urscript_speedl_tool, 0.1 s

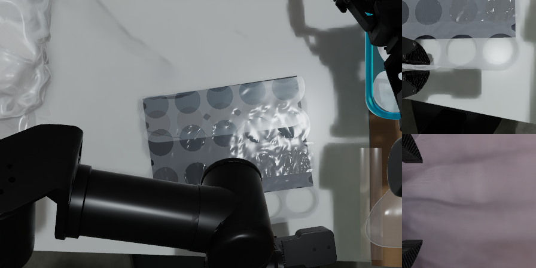R 217 655 284, -15 28 95, 99 3 15, 105. L 23 810 -167, 0 100 0, 14 0 -99, 9. Camera 856, -6 100 0, 100 6 0

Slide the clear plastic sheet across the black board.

speedl(in_tool([0.000, 0.000, 0.000, 0.00, 0.00, 0.00]), a=5) # right
rq_move(0) # right
speedl(in_tool([0.002, 0.012, 0.023, 0.00, 0.00, 0.00]), a=5) # left
rq_move(255) # left
